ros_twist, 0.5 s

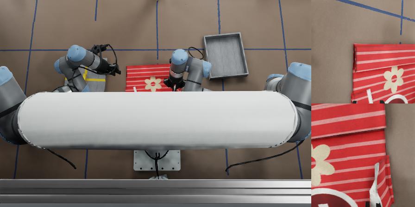R 313 -102 86, -24 2 -97, -11 -99 1, 12. L 394 225 143, -1 -51 -86, 3 -86 51, 37. Camera -155 -6 1602, 25 1 -97, -1 -100 -1

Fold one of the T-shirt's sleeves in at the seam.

right_twist: {linear: {x: 0.001, y: 0.009, z: -0.005}, angular: {x: 0.00, y: -0.02, z: -0.03}}
right_gripper: {position: 0.000}
left_twist: {linear: {x: 0.000, y: 0.000, z: 0.000}, angular: {x: 0.00, y: 0.00, z: 0.00}}
left_gripper: {position: 0.037}
